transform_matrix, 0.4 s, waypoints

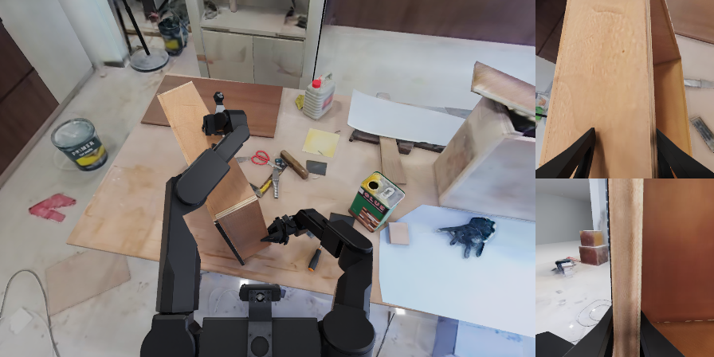R 410 2 145, -40 91 10, 92 40 0, 17. L 694 188 458, 42 57 -70, 42 -81 -41, 52. Camera -88 -12 1278, 57 -1 -82, 0 -100 1
right matrix: 0.042 0.918 -0.395 0.410 -0.090 0.397 0.913 0.002 0.995 -0.002 0.099 0.145; gripper: 0.017
left matrix: 0.805 0.417 0.422 0.694 0.121 -0.812 0.571 0.188 0.581 -0.408 -0.704 0.458; gripper: 0.052

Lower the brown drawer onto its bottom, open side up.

right matrix: 0.017 0.920 -0.392 0.404 -0.033 0.392 0.919 0.008 0.999 -0.003 0.037 0.147; gripper: 0.000
left matrix: 0.853 0.374 0.364 0.689 0.047 -0.750 0.660 0.203 0.520 -0.546 -0.657 0.463; gripper: 0.038
